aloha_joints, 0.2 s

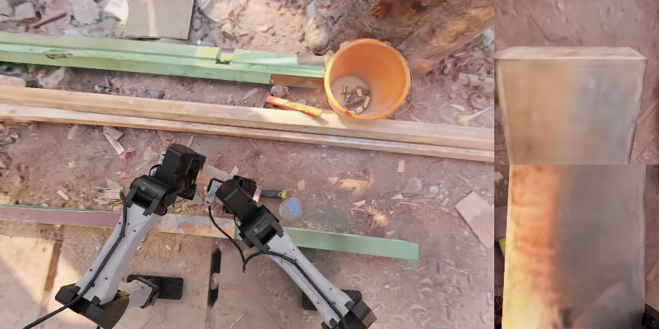R joints 47 110 96 -42 7 -32, 355 38 167, 46 32 -83, 88 -30 37, 63. L joints -21 104 96 -60 0 -92, 397 157 178, 35 -14 -92, 87 -30 38, 94. Camera 285 -26 914, 19 4 -98, 6 -100 -3
[-0.374, 1.808, 1.667, -1.039, -0.003, -1.614, 1.00, 0.818, 1.924, 1.671, -0.729, 0.120, -0.559, 0.67]

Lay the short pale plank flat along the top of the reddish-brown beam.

[-0.356, 1.810, 1.635, -1.004, 0.002, -1.588, 0.57, 0.819, 1.927, 1.669, -0.728, 0.117, -0.561, 0.23]
